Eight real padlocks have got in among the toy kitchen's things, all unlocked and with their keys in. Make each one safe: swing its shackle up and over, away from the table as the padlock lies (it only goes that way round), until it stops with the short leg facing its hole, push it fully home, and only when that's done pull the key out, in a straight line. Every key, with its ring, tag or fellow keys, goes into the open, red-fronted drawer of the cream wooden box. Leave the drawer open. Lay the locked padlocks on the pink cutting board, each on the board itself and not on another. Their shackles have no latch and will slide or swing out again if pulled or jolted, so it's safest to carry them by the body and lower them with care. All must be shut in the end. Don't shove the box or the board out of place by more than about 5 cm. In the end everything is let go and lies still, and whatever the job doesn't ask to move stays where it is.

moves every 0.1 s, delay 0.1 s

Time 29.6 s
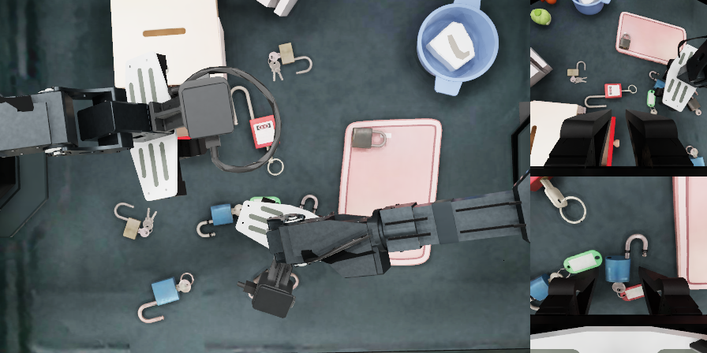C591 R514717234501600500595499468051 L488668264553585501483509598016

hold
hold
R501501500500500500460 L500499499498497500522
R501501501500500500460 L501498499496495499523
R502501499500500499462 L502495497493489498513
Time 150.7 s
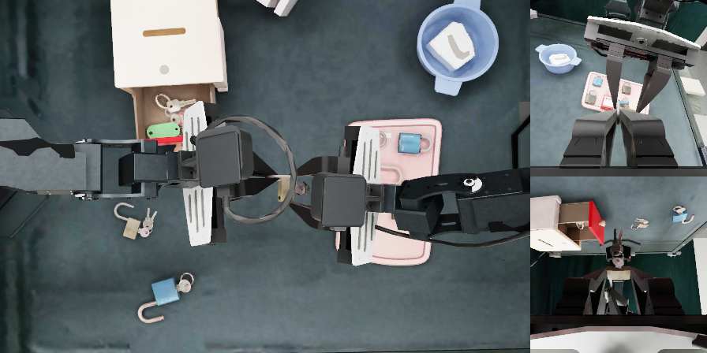C591 R511671248420559503495498400029 L508664250584554495498512599001

L498503495553535496500
L498503496553535496500
L497505497552534496500
L497505497551534495500
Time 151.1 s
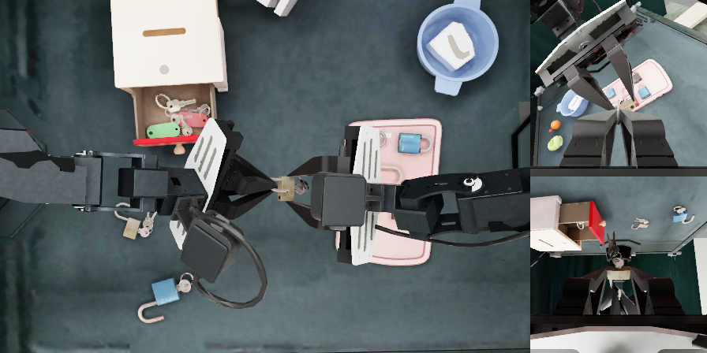C591 R511671248420559503495498400029 L507665248583556495541446574001

L496504499547531495500
L496505500542528496500
L496504502533522497500
L497502502525516497500
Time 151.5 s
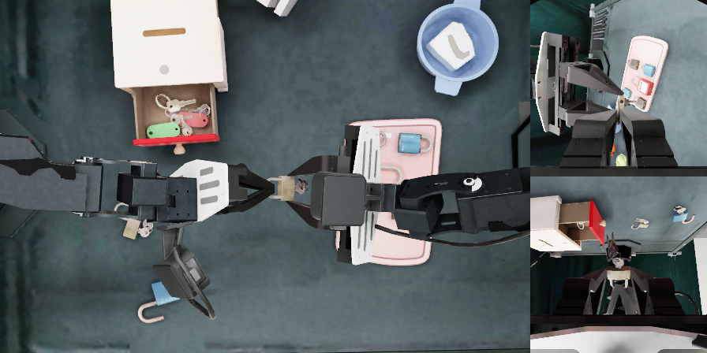C591 R511671248420559503495498400029 L506668248583556496556417502001

L499502502514509498500
L501503501507505500500
L503505501503502501500
L505506501
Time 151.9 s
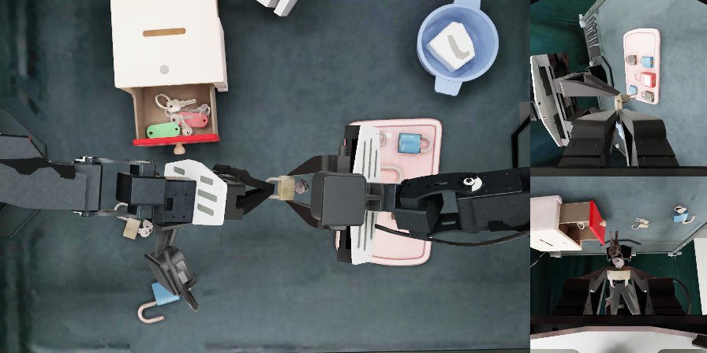C591 R511671248420559503495499400029 L506668248583555496554417487002

L505505501
L505504501
L504504501
R499498499 L504504501
